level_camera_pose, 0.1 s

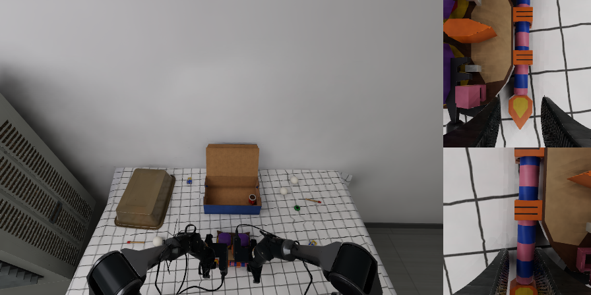R 112 914 224, -18 98 -1, 2 1 100, 20. L -21 885 235, 36 93 1, -4 3 -100, 34. Camera 936, 0 73 69, 100 0 0
R528729306482598499502501600020 L495721309536593501496503400034

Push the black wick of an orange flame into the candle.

R528729306482598499502501600021 L493719308537593500513496401033
